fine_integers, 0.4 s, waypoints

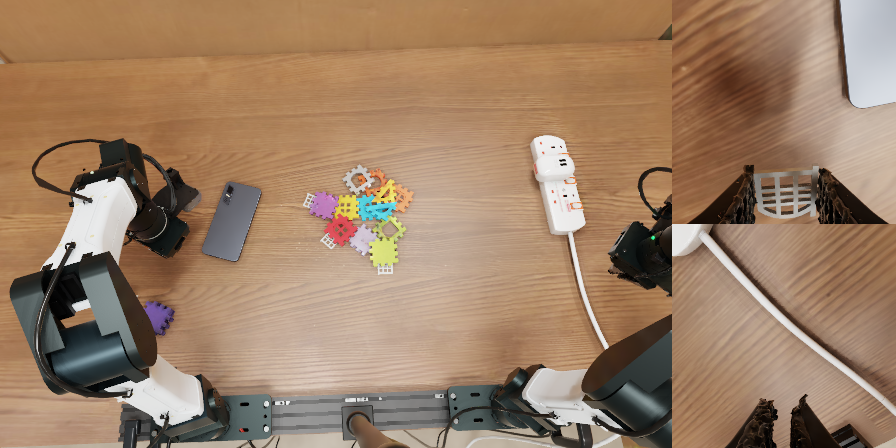R 202 -426 144, -2 1 -100, -67 -75 0, 5. L 305 336 64, -2 1 -100, -51 -86 0, 27. Camera 33 32 908, 33 0 -94, -4 -100 -1
20161,-42637,14401,-29332,11181,282,544,30474,33571,6375,-30268,8322,315,2746

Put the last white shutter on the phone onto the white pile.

20162,-42638,14401,-29337,11183,256,488,24929,39946,7581,-29494,10729,-78,2236
